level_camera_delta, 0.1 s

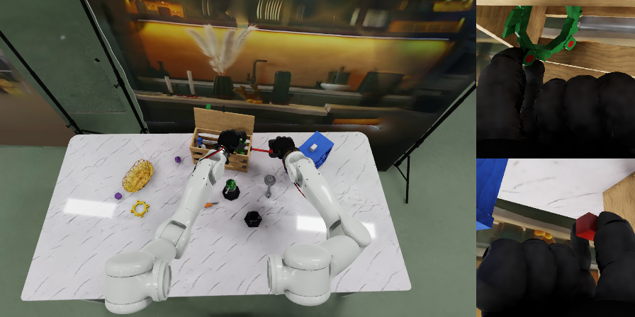R 158 1164 702, -63 77 11, -18 -1 -98, 16, tips 4 -132 190, 6 -170 191, 10 -130 121, 20 -128 110, 29 -125 98. L 41 1120 728, 75 65 12, -8 -9 99, 7, tips -32 146 180, -32 174 180, -16 137 116, -2 136 108, 9 134 100. Camera 1298, 0 87 50, 100 0 0

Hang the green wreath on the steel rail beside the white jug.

R500500500500500500484t500500500i500500500 L480500504500500500493t500500500i500500500
